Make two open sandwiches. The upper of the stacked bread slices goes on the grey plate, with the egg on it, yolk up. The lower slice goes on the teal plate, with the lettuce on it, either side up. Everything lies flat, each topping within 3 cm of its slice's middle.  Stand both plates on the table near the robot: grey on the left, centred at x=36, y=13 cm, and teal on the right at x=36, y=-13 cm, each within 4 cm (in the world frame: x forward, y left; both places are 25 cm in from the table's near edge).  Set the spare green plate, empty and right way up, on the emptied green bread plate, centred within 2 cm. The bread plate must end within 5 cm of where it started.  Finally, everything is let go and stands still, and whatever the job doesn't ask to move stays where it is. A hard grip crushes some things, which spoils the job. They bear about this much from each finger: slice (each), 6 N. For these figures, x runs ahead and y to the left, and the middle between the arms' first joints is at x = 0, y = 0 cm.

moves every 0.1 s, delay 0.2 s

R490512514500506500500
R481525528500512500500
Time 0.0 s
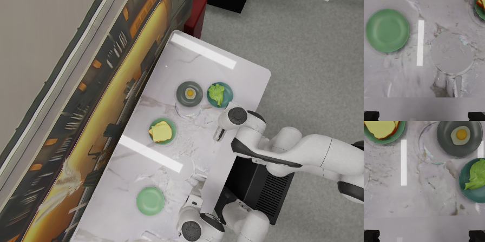C584 R550766275499600499544502590078e654682227 L504766173497600501540500591078e611683125

R466543549500521499500
R456558564500527498500
R450566572499530497500
R447570574499530497500
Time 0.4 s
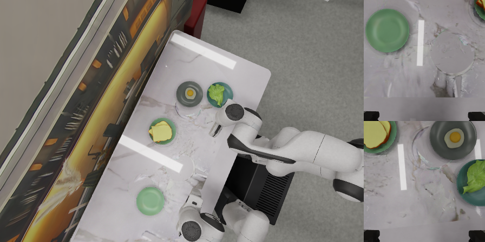C584 R544773284496600500557502582078e643679232 L504766173497600501540500591078e611683125

R446570573499530497500
R445568571499529497500
R446566570499529498500
R446564569499529498500
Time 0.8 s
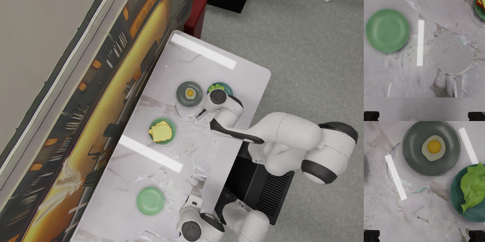C584 R531791304498600500578501562078e615677247 L504766173497600501540500591078e611683125

R449561566499528499500
R451558563499527499500
R460548551500522500500
R467538540500517500500
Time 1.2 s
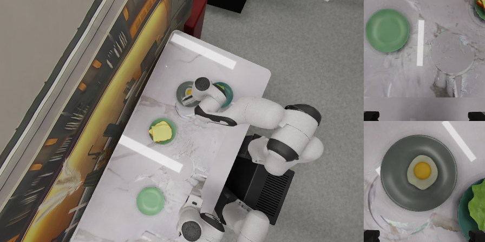C584 R517809324501600500593499537078e591687264 L504766173497600501540500591078e611683125

R479523524500510501500
R488510511500506501500
R494502504500503501500
R497499502
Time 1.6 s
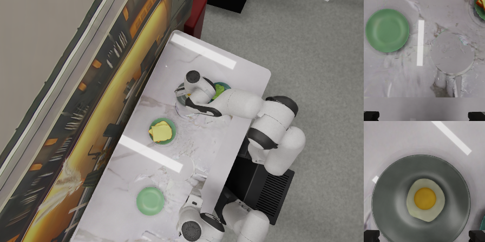C584 R511817331501600500596499528078e583694270 L504766173497600501540500591078e611683125

R498499501
hold
hold
hold
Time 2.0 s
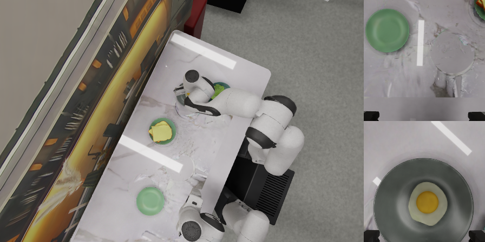C584 R511816332501600500596499528078e582694271 L504766173497600501540500591078e611683125

R496508516
R491516532
R485529555
R481540571
R481547569
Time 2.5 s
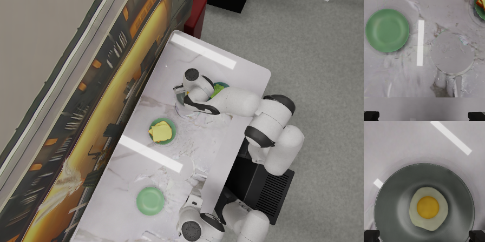C584 R509818337500600501597500525078e579698274 L504766173497600501540500591078e611683125

R481549562
R485548539498497499500
R488545519498497500500
R492537501498497500500
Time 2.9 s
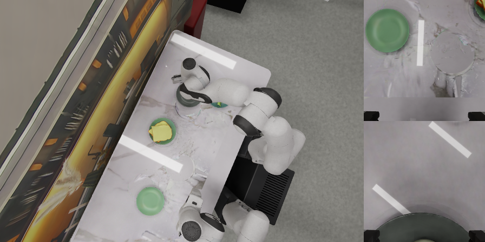C584 R506830355500600502597500523078e573710283 L504766173497600501540500591078e611683125

R495529491498497500500
R498516486499497501500
R500505483500497501500
R503500478501497502500
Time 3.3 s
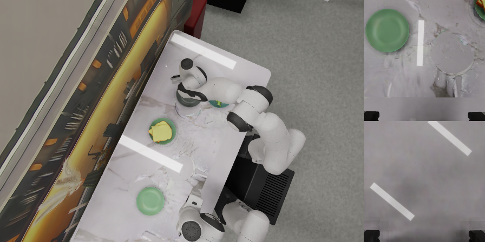C584 R505840354501600499597499524078e570718287 L504766173497600501540500591078e611683125

R506498472
R510496467
R512494464
R513493463
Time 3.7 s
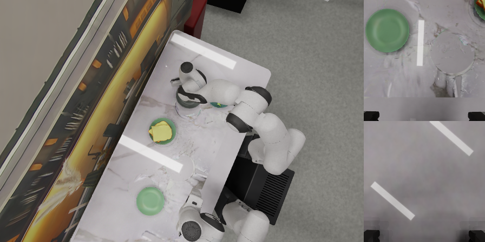C584 R505842350501600500597500525078e569717285 L504766173497600501540500591078e611683125

R514492463
R514492463500501500500
R514492464
R514492464
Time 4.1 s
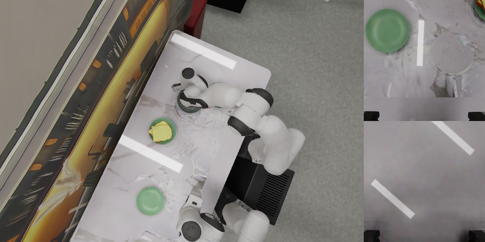C584 R507842341501600499597500526078e570713282 L504766173497600501540500591078e611683125

R515493465501502501500
R516493465501503501500
R516493465501504501500
R517493465501505501500
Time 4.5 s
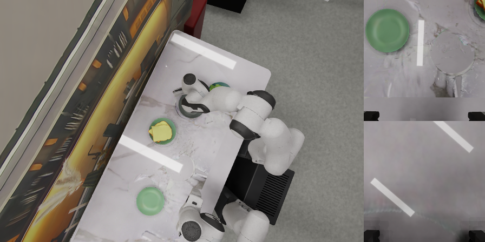C584 R510842332501600499597499524078e570709278 L504766173497600501540500591078e611683125

R517493466501506501500
R517493467501507501500
R518493468501508500500
R518492468501509500500
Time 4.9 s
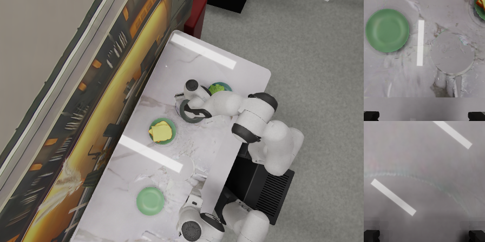C584 R512842325500600499598500519078e571706275 L504766173497600501540500591078e611683125

R519492468501510500500
R518492468501510501500
R518492468501511501500
R517493469501511501500
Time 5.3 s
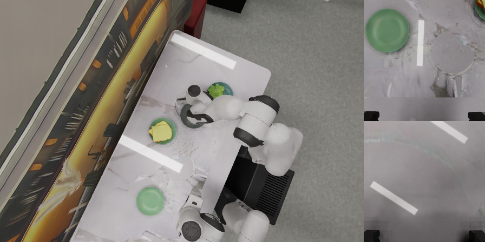C584 R516842317501600499600499509078e572703271 L504766173497600501540500591078e611683125

R516493469502512501500
R515493468502511500500
R513493467502510500500
R511493467501509501500
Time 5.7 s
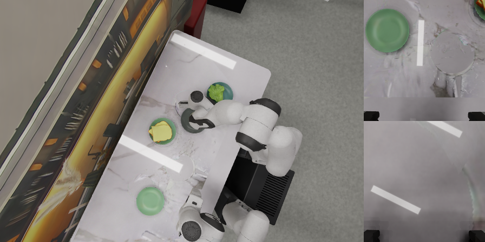C584 R519842309501600499600499498078e572700267 L504766173497600501540500591078e611683125

R510493467501508501500
R509493468501507501500
R507493468501506501500
R505493468501504501500
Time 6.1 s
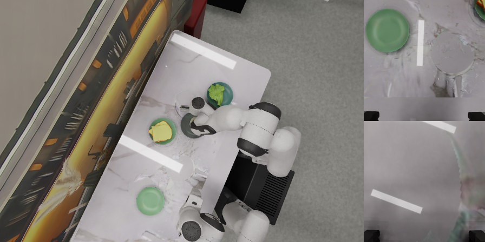C584 R520842300501600499599499489078e572698263 L504766173497600501540500591078e611683125

R504493468501503501500
R503493468501503501500
R502493468
R502493468
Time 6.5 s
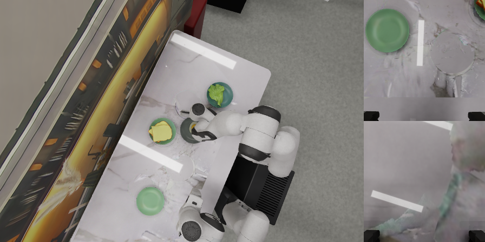C584 R520842291501600499599499485078e572697258 L504766173497600501540500591078e611683125

R501493468
R501494468
R500494468
R500494468
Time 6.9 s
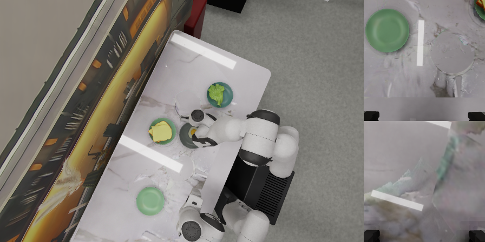C584 R519842282501600499599499484078e571696254 L504766173497600501540500591078e611683125

R500494468
R500494468
R500494468
R500494468
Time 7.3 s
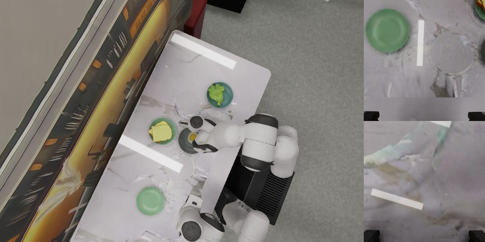C584 R518842275501600499599499484078e571696250 L504766173497600501540500591078e611683125

R500494469
R500494469
R501494469
R501494468
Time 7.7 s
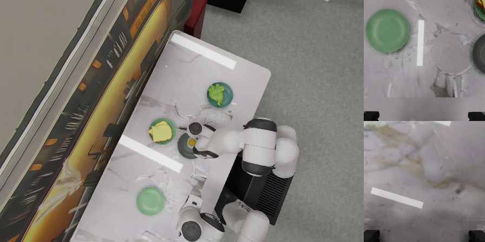C584 R516842265501600499599498484078e571696246 L504766173497600501540500591078e611683125

R500494468
R501494474
R502494480
R503494488
